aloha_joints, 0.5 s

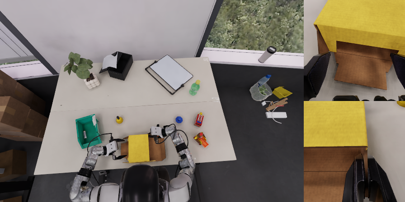R joints -41 -28 27 23 10 7 73, 288 -11 41, -3 86 -51, 100 4 0, 2. L joints 0 60 -4 -13 -28 9 -64, 212 130 60, 17 -81 -56, -98 -22 2, 84. Camera 69 -32 1002, 43 -1 -90, -2 -100 0
[-0.008, 1.041, -0.075, -0.228, -0.493, 0.153, -1.119, 1.00, -0.723, -0.491, 0.469, 0.394, 0.172, 0.117, 1.278, 0.03]

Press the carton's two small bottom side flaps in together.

[-0.298, 0.909, -0.187, 0.271, -0.380, -0.065, -1.297, 1.00, -0.726, -0.517, 0.518, 0.397, 0.214, 0.116, 1.244, 0.00]
